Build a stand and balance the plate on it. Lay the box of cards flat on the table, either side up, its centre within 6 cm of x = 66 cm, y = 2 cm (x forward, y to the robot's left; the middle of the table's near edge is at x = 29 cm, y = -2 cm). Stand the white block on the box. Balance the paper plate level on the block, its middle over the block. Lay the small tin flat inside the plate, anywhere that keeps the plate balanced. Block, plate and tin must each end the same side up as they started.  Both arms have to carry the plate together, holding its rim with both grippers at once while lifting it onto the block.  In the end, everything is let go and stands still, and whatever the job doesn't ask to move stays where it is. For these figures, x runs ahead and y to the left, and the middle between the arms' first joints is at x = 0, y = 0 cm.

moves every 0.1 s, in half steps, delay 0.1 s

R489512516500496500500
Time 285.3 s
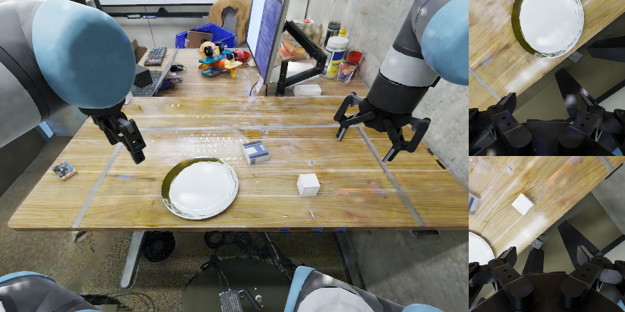C546 R569586334498600498576500435085 L446586331501600498579498439085

R478524530500490500500
R458546557500478500500
R445562573500470500500
R431578591500460500500
R426584594500454500500
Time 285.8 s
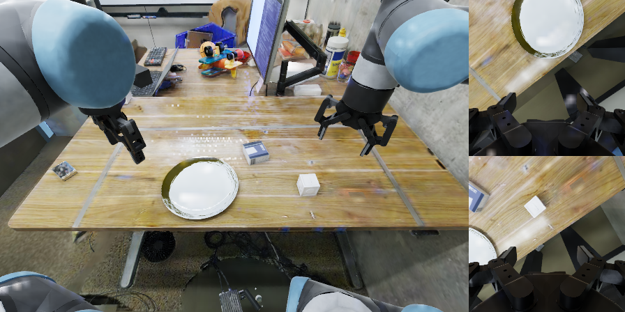C546 R562594345499600499585501447085 L446586331501600498579498439085

R424586598500448500500
R424586598500444500500
R423586600499442498500
R424586598500442497500
R425586600502444499500
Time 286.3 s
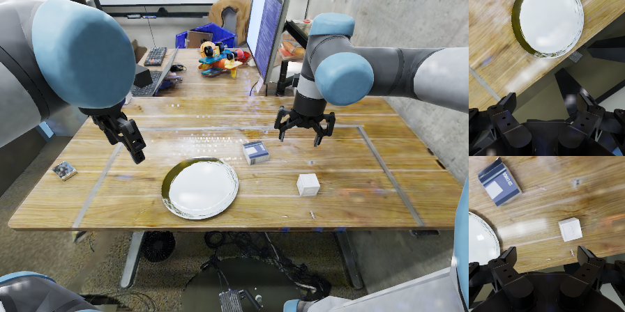C546 R545612368499600499599501485085 L446586331501600498579498439085

R427586599502446499500
R427590599500450500500
R426590597499454498500
R433588587500468500500
R438582577500478500500
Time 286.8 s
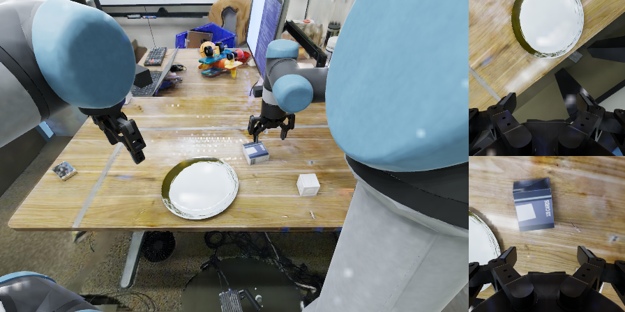C546 R531630388500600500598500521085 L446586331501600498579498439085

R457572553500490500500
R471562535
R489536511
R495518504
hold
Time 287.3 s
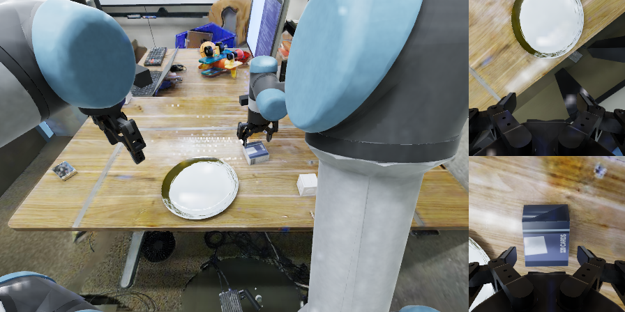C546 R522644400500600500595500531085 L446586331501600498579498439085

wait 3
R499516498
R500528497
R500540497
R499540496
R499542496
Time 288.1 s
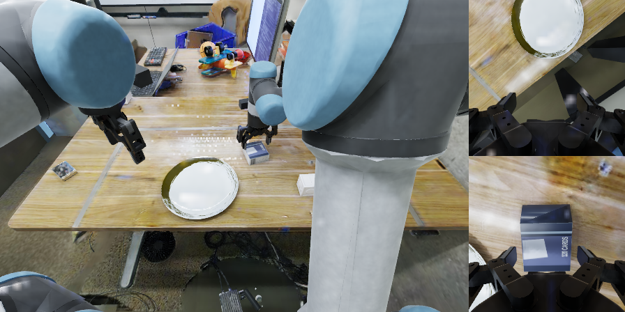C546 R521649400500600501595500531085 L446586331501600498579498439085

R499542496
R502540496
R502536496
R502522496
R500512497
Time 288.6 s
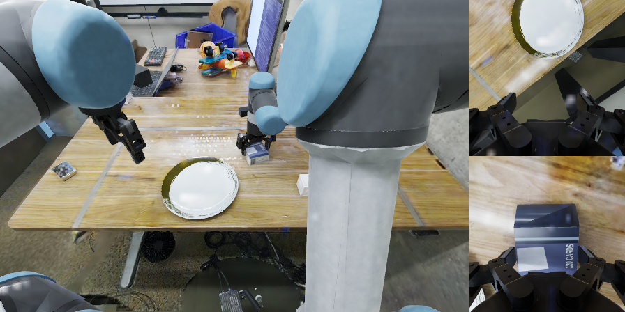C546 R521656400500600501595500531085 L446586331501600498579498439085

R500504497
R502504496
R502502496
R500502497
hold
hold
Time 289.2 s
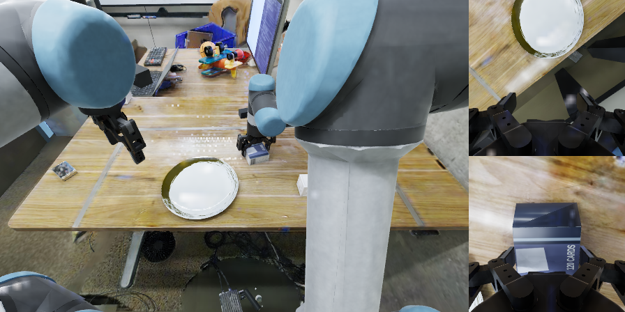C546 R521657400500600500595500531085 L446586331501600498579498439085

R502496499500500500460
R502490499500500500460
R502490499500500500460
R500494500500500500460
R500496500500500500460
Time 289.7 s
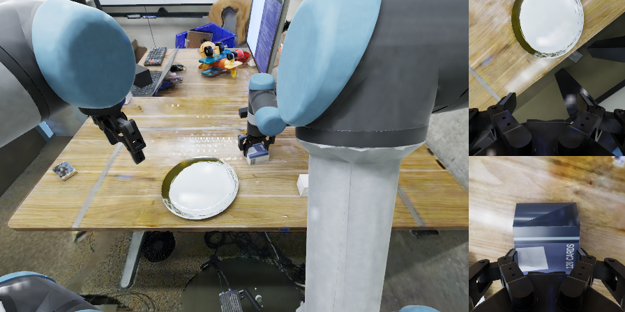C546 R521657400500600500595500531069 L446586331501600498579498439085

R500496500500500500460
R500496500500500500460
R500496503
R500496503
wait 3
R498480501
R497460502500504500490
R481436515500512500490
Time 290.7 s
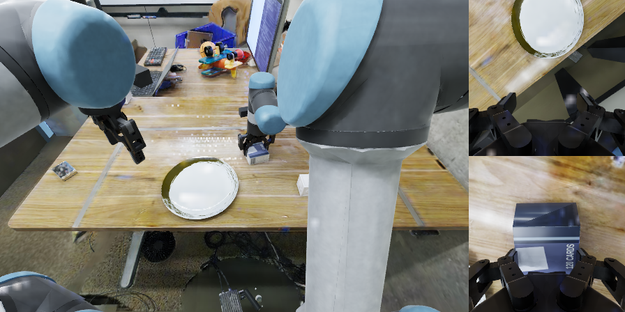C546 R521655400500600500595500531069 L446586331501600498579498439085

R465428527500520500490
R434446548500526500490
R413472561500532500490
R412516560500530500490
R428542550500526500490
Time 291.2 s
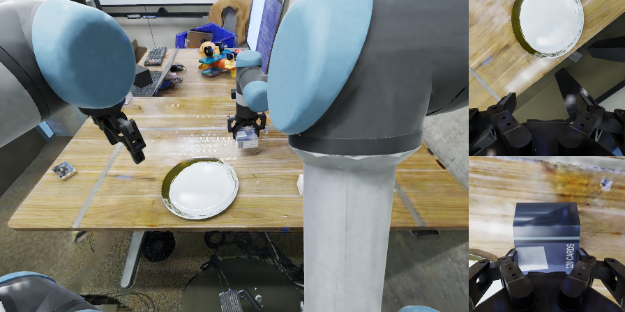C546 R510643409500600500599500513069 L446586331501600498579498439085

R456564528500514500490
R473566518500508500490
R490556503
R496546501
R499528498
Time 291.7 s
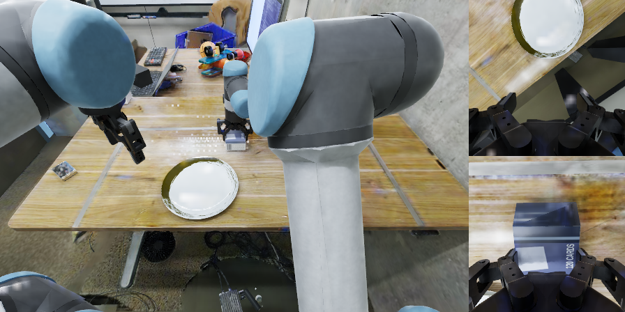C546 R502654415500600500600500504069 L446586331501600498579498439085

R499518498
R499510496
R499510496
R499510496
R499508498
R499506498
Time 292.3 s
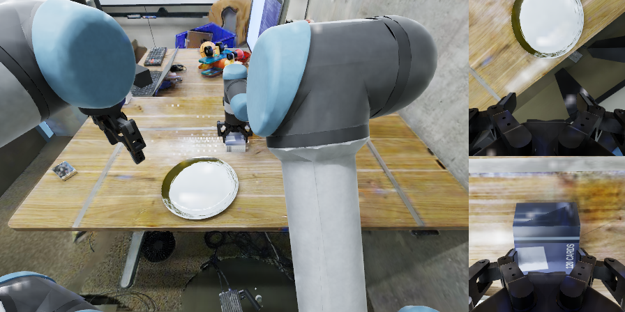C546 R502656414500600500600500504069 L446586331501600498579498439085

R499504498
hold
hold
R500502500500500500516
R500500500500500500516
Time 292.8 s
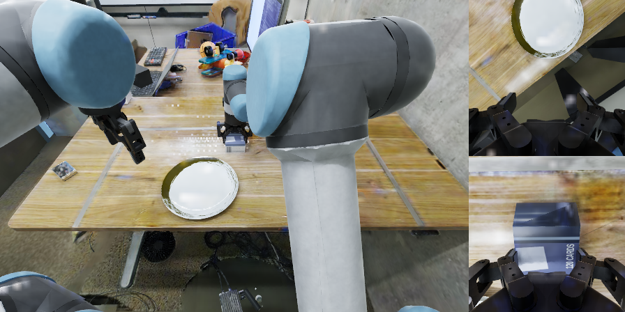C546 R501657414500600500600500504069 L446586331501600498579498439085

R500478500500500500516
R500456500500500500510
R508436494
R514432489
R543440464
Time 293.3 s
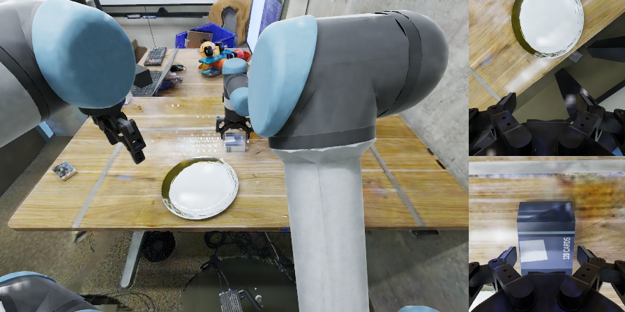C546 R502652414500600500600500504085 L446586331501600498579498439085

R567450443
R601460418
R610462410500498500500
R619468402
R617470403500496500500
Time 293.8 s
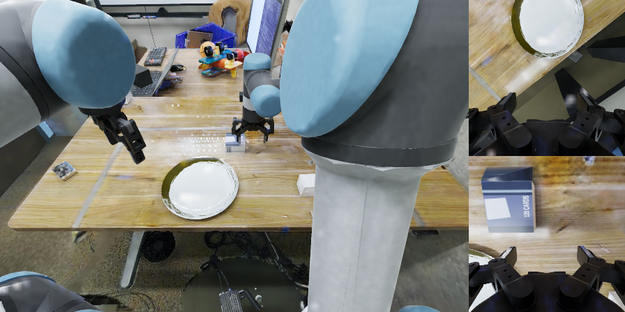C546 R520642398500600499600500504085 L446586331501600498579498439085

R620474400
R620476403
R620480400503498500500
R619484402
R607490410
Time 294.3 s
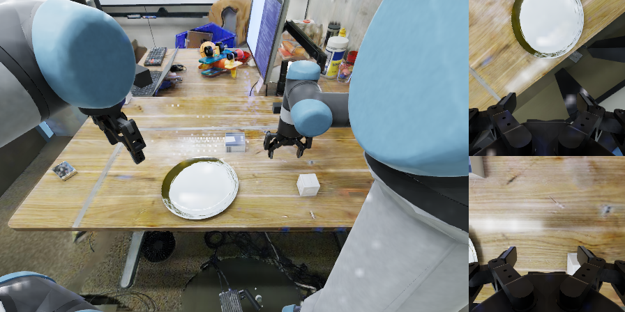C546 R546638375500600499600500506085 L446586331501600498579498439085

R594496423
R565510447
R544522466
R519518485
R511506494
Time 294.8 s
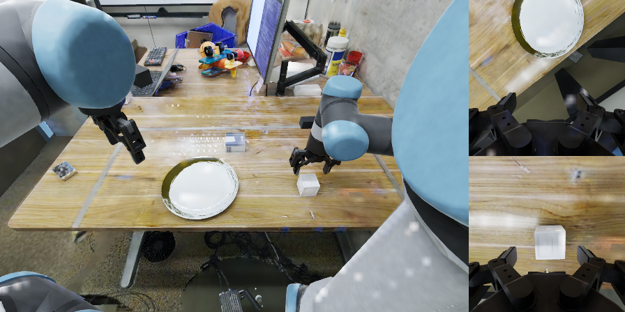C546 R562640361500600500600500507085 L446586331501600498579498439085

R503498500
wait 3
R503520500500498500490
R503540500500498500490
R502560499500498500491
R502562499
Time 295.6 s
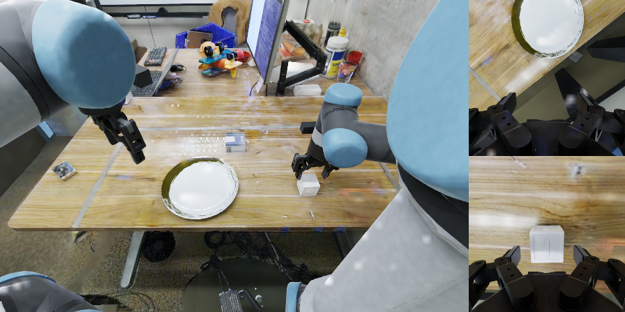C546 R563645361500600500600500508075 L446586331501600498579498439085

R502554499
R502544499
R500524500
R499512498
hold
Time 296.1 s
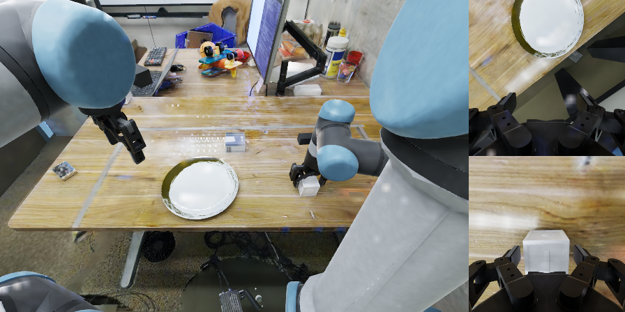C546 R563654361500600500600500508075 L446586331501600498579498439085

hold
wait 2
R500498500500500500460
R500496500500500500460
R500496500500500500460
R500494500500500500460
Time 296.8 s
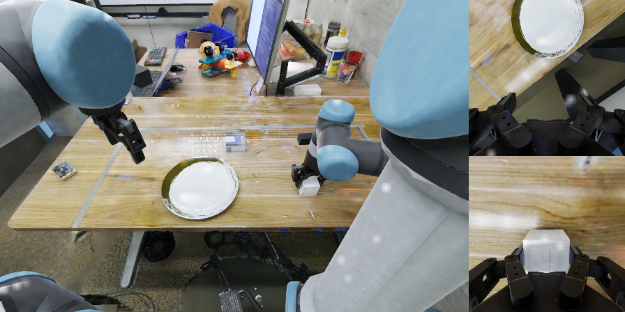C546 R563654360500600500600500508057 L446586331501600498579498439085

R501496502500500500460
R501496502500500500460
R501498502500500500460
hold
R498476504
R496454505
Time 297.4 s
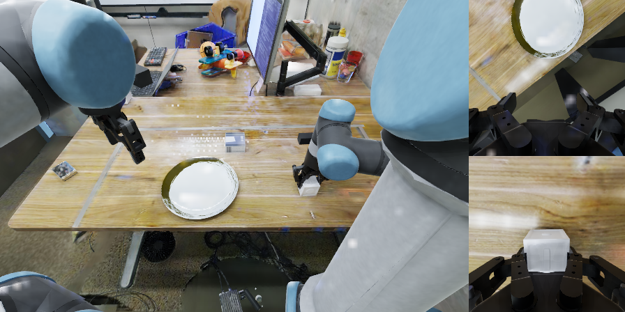C546 R563653360500600499600500508044 L446586331501600498579498439085

R471424527
R446412549
R410422579500502500490
R394442591
R378468604500504500490
